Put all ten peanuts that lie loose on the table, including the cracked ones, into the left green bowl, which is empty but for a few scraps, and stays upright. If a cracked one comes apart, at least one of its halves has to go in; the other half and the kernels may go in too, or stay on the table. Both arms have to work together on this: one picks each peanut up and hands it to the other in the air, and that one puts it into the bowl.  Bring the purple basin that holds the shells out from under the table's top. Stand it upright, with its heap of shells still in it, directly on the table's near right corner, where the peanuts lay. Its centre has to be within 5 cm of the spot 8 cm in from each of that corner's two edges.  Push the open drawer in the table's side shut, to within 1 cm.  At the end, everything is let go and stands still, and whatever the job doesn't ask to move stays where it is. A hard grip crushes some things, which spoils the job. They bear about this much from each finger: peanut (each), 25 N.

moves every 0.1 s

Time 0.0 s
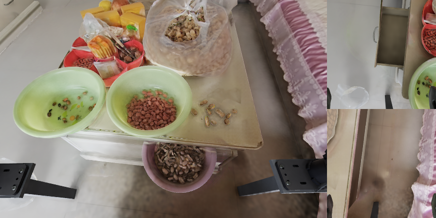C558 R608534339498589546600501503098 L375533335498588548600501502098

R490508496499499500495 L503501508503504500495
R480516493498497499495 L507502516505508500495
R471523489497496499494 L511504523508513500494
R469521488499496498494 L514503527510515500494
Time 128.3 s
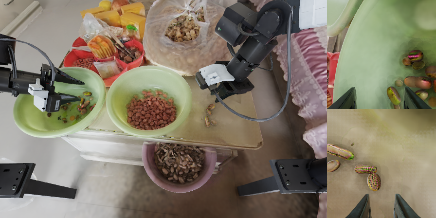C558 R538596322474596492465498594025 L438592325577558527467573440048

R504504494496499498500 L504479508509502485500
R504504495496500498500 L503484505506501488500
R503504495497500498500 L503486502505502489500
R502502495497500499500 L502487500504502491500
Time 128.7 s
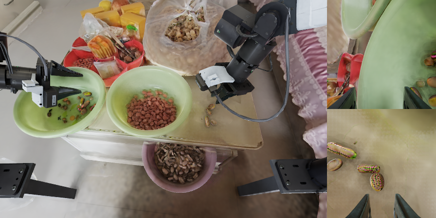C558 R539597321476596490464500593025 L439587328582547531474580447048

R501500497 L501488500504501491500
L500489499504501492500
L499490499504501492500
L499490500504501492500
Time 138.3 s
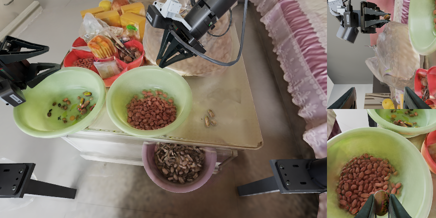C558 R495566327432567470458498591015 L436561323597500525500600498048

R447486503492504520500
R446485503492504520500
R450486503493504519500
R449488502493504520500
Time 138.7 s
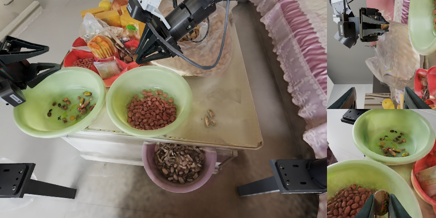C558 R481564328421553470463498593015 L436561323597500525500600498048

R448489501492504521500
R455492500493503519500
R454493499492504520500
R453492499492504522500
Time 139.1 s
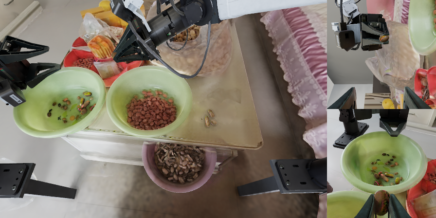C558 R468563329412537470468500595015 L436561323597500525500600498048

R460491499494504519500
R458489497493504521500
R457487496493505523500
R465487497495504520500
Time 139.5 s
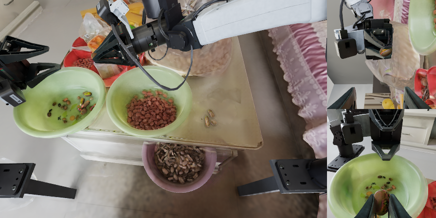C558 R456564328407519470470503595015 L436561323597500525500600498048

R465489495496505517500
R467482498497505516500
R467477499499506516500
R477479499500505513500
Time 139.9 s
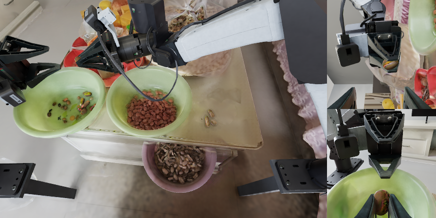C558 R447564326405508471471504596015 L436561323597500525500600498048

R482485499500505509500 L505500502
R484488501501504506500 L510500503
R486490502501504505500 L513500504
R490494501501504504500 L514500505
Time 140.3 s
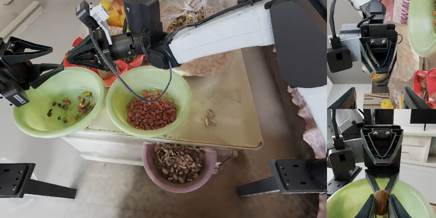C558 R443561325404504471472503596015 L438562323597501525500600497048

R494498500500504503500 L512498506
R494499501500504503500 L511496507
R495499500500503503500 L511494507504500500500
R495499500501503503500 L512493508504500500500
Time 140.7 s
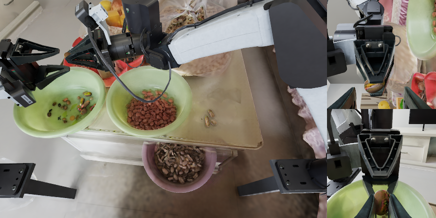C558 R443561326404504473473503596015 L441562324597502526500600495048

R496499500501502502500 L510493507504500500500
R497498500 L507494506504500500500
R499498501 L505495505503500500500
R500498501 L504495504
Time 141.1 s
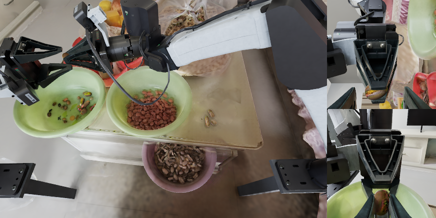C558 R442561325403503474474502597015 L442562325596502526499600496048

L504495503503501500500
L504495503503501500500
L504496503
L502498501
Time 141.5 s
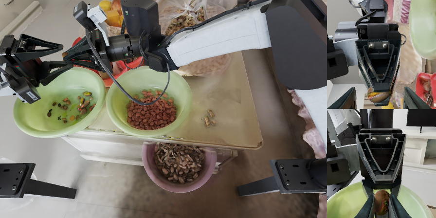C558 R442561325403502474474502597015 L443561326597501526499600498048

hold
hold
hold
L500499499500501500495
L499499499500500500495
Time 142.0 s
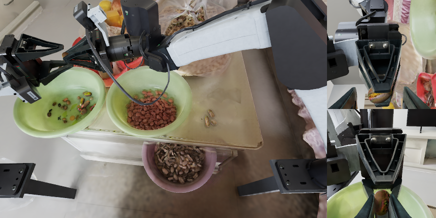C558 R442561325403502474474502597015 L443561326597501526499600499046

L499499499500500500494
L499499499500500500494
L500499499500501500494
L500499499500500500494
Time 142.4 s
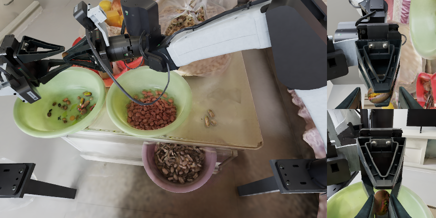C558 R442561325403502474474502597015 L443561326597501526499600498037

L499499499500500500494
L499498500500500499494
L500499500500500500494
L500500500500500500494
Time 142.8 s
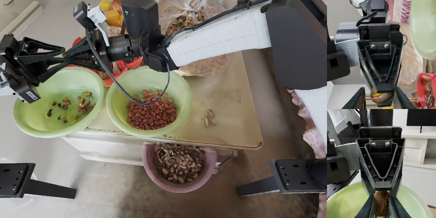C558 R442561325403502474474502597015 L443561325597501526499600499028

L500501500500500500494
L500500500500500500494
L500500500500500500494
hold
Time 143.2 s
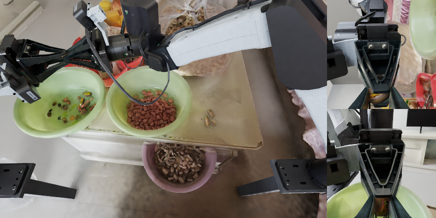C558 R442561325403502474474502597015 L443561325597501526499600498021

hold
hold
R500501500500500500515
R500501500500500500515
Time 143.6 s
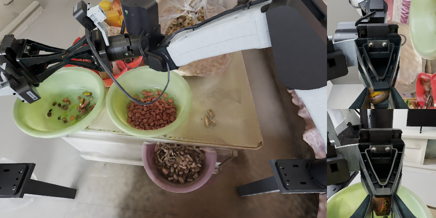C558 R442561325403502474474502597025 L443561325597501526499600498021

R500501500500500500509
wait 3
R506501502
R512500503
R524501504500500499515 L500506504496498501500
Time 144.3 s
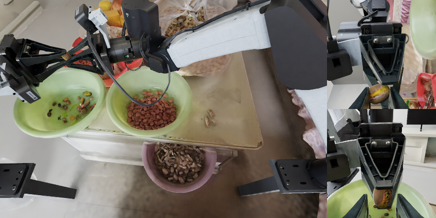C558 R443564325403504474475504597032 L443561325597501526499600499021

R535495507501500499515 L501512508492497503500
R545482507504501495508 L501520513487495505500
R549467505508500493500 L501527516483493507500
R540462500509499493500 L500528514484493508500
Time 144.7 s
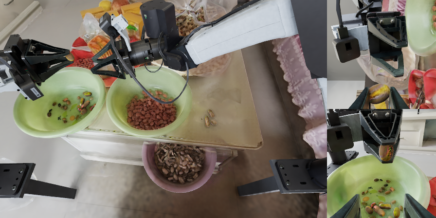C558 R455567329404515477478507597043 L443564329595507529496599489021

R540471494508498490500 L500532511483493509500
R543490490506498484500 L499534509482493510500
R542505489503499482500 L499532507483494509500
R545506490503500481500 L498533505483495510500
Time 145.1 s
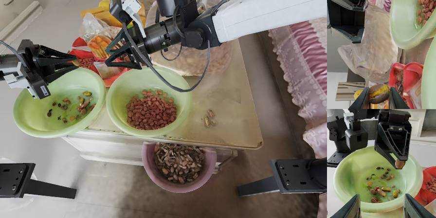C558 R466563328407528478478504598043 L443571332592518534490596475021

R548505489504500481500 L498534503483495511500
R548504489504501482500 L498533502484496511500
R549503488505501482500 L497533499484496512500
R551505487505501482500 L495534497484496512500
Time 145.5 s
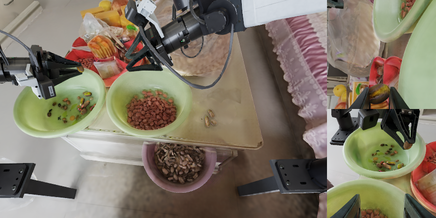C558 R479565325413545480480505598043 L442578333588531535483591462021

R552507486504501481500 L495533495484496512500
R554509485504501481500 L494532492484497512500
R554510484504501482500 L494531491484498513500
R554511482504501482500 L493530490484498513500
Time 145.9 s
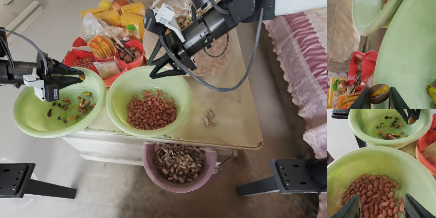C558 R491567322421559483482504598043 L440584332584543533476584451021

R542508486503500486500 L495525490487499510500
R541508486503500486500 L494525487487499510500
R543510486503501486500 L493525486487500511500
R550513483503501484500 L492525485486500512500
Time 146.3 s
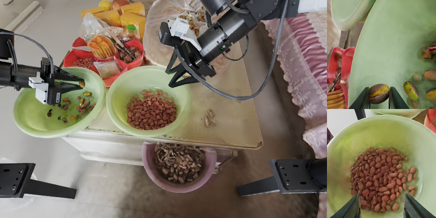C558 R504572318432572485483504599043 L438591330578555529469574441021

R540507486503501488500 L494521487489500510500
R539509487503501488500 L493522484488501510500
R540513486503501488500 L492522482487501511500
R546518483503501485500 L490522481486501512500
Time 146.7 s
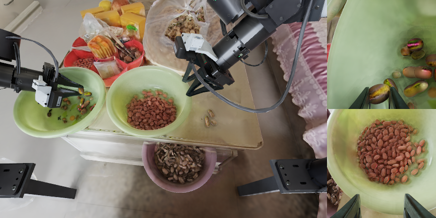C558 R515576314441580488485504599043 L436595327572564524464566434021

R538512486502501488500 L492518483488501510500
R535515487503501489500 L494514486491501507500
R535520487503501488500 L497510489494502504500
R540527485503501486500 L499507491496502503500
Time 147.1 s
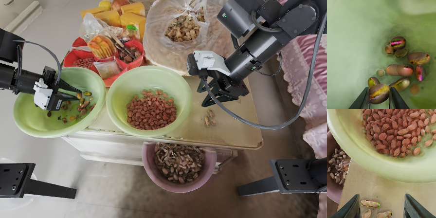C558 R524581311450586490486503599043 L434598325569570521460560430021

R531519488503500490500 L500506493496502502500
R524523490503500492500 L500505493497502501513
R518528492503500493500 L500504495497501501513
R517537492503500492500 L500502496498501500508
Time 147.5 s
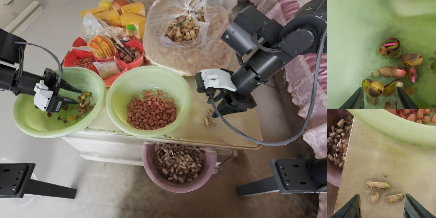C558 R533592308461592492488503599043 L434599323568571518459557429033

R511527495503500495500 L501501498
R505514498502500497500 L503495504503500496508
R501504500 L505490509506500493508
L508480515511500487505
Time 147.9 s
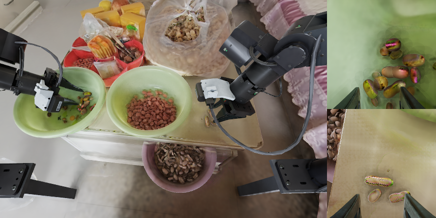C558 R535597308465593495488501599043 L435598324569570519459559431040

R501501497 L510473517514500482500
R501501496 L507478512511499485500
R501501496 L506476510512500485500
R502501496 L505474509512500485500
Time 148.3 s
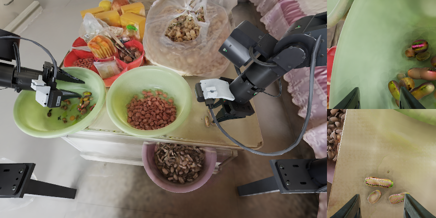C558 R535597308465593495488501599043 L437593328577559526466571438040

R502501497 L504473509512500485500
R502501497 L502478506509500488500
R502500498 L502480504508501489500
L501481502508501490500
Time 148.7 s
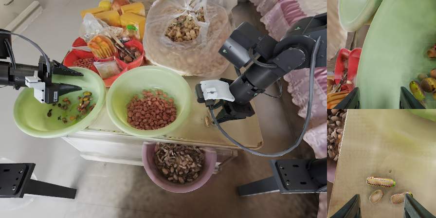C558 R535597307465594494488502599043 L438588331582549530473579445040

L500483501507501491500
L499483500507500491500
L499483501507500492500
L499484500506500492500
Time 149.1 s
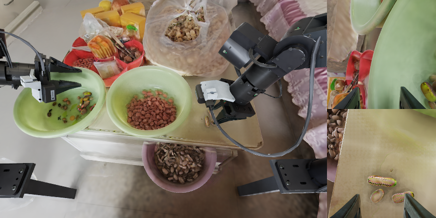C558 R535597307465594494488502599043 L439585331585543532477583450040

L499485500506501492500
L498488500504500494500
L498492498502500495500
L498494498501500496500
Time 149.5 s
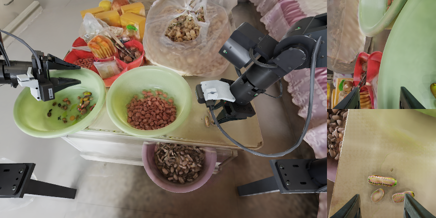C558 R535597307465594494488502599043 L439583332587538532479586454040

L498495498501499497500
L497496498501499497500
L497497498
L498497498
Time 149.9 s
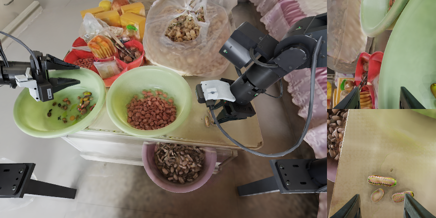C558 R535597307465594494488502599043 L439582332587537533481587454040

L499497499
L500497500
hold
hold
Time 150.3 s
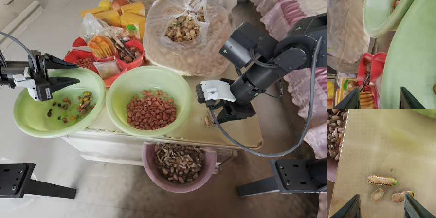C558 R535597307465594494488502599043 L439581332587535533482587455040

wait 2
R496507501 L499495500502501498500
R493513501 L499490500506501496500
R492517501 L499480499511503493500
R491519501 L500473497515505490500
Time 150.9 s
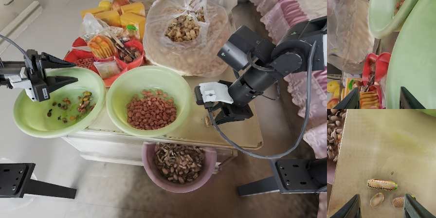C558 R534599307465593494488502599043 L438579331589530534486590459040

R492518501 L500467495518506489500
R492515502 L499464493520507489500
R493513502 L499464489521508490500
R493511502 L498464487522509491500
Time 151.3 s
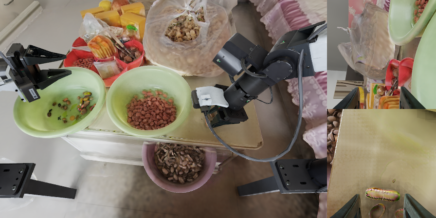C558 R533603307465593494488502599043 L437570329593514533494597477040

R495510502 L498467483522510492500
R496510501 L497468481522510493500
R497509501 L498477485516507495500
R498508501 L500485491511504497500
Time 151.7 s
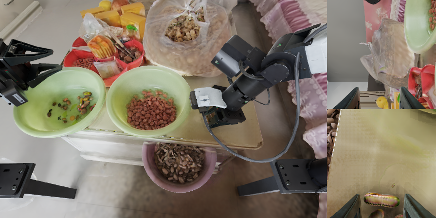C558 R532603307464593494488501599043 L436562324596502526499600495041

R498507501500500499495 L501492497506502499500
R499507501500500499495 L500496501
R499507500500500499494 L500498502
R500506500500500499494 L500499503
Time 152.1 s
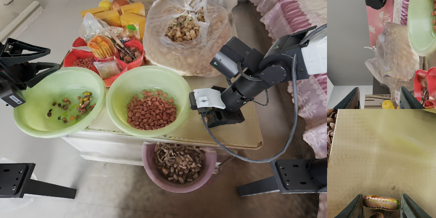C558 R532605307464593494488502599037 L436561323597501524500600498041

R499503500500500499494 L500499503
L500499503
L500499503
L500499503
L500499502
R500494501 L500499502
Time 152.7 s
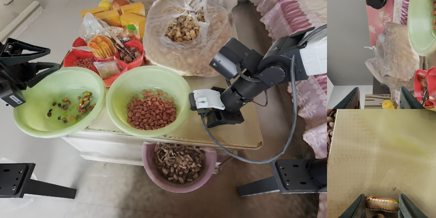C558 R532605307465593494488502599034 L436561323597501524500600499041

R501487501 L500499502
R501479501
R501474501
R501471501
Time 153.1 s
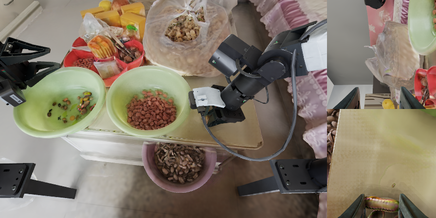C558 R532603307467594493488503599034 L436561323597501525500600499041

R501472501
R502474501
R502477501
R502478501
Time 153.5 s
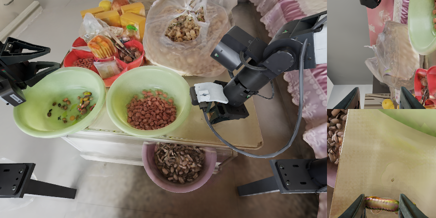C558 R532599306467594493488503599034 L436561323597501525500600498041

R501478502502500503500
R500477502502500503500
R500479503502500503500
R499481503502500503500
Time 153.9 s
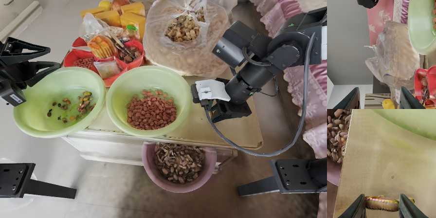C558 R533596306467594493488503599034 L436561323597501525500600499041

R500484503502500503500
R500486502502500503500
R499486503502500503500
R499485503502500504500
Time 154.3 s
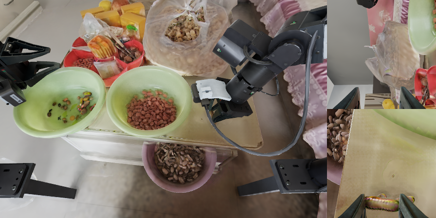C558 R533595306467594493488503599034 L436561323597501525500600499041

R498487503502500503500
R499492502
R500498501
hold
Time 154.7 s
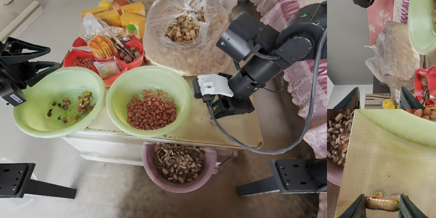C558 R532592307465594495488501599034 L436561323597501525500600499041

hold
hold
hold
R497487500499499502500
R495473501499499504500
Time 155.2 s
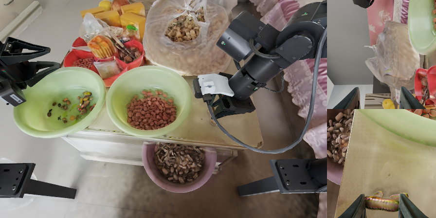C558 R532591307465594495488501599034 L436561323597501525500600499041

R486462505498499508500
R478459506498498512500
R474462506496498513500
R482476501496498509500
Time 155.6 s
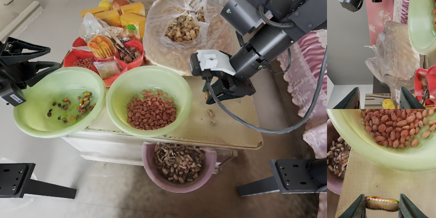C558 R526578311454589495488499599034 L436561323597501525500600499041

R477482503495498510500
R471487504494498510500
R462484509493498513500
R468486508495498511500
